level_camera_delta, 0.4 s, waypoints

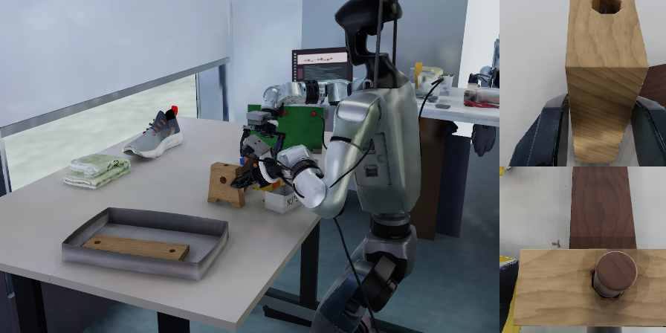R 22 474 1446, -24 83 -49, -89 2 46, 86. L -31 488 1283, -78 48 41, 47 0 88, 28. Camera 549, 0 33 94, 100 0 0

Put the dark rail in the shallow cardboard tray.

R501504498500500499450 L501498502500500500472
